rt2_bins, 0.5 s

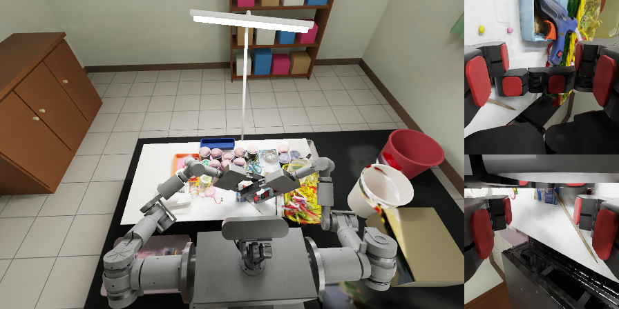R 436 -60 60, -1 72 -69, 0 -69 -72, 106. L 488 -132 69, 0 -82 -57, -1 -57 82, 106. Camera -127 54 1184, 62 -2 -79, -4 -100 -1

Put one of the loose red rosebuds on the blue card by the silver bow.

0 127 128 130 128 128 128 1 128 128 129 128 128 128 0
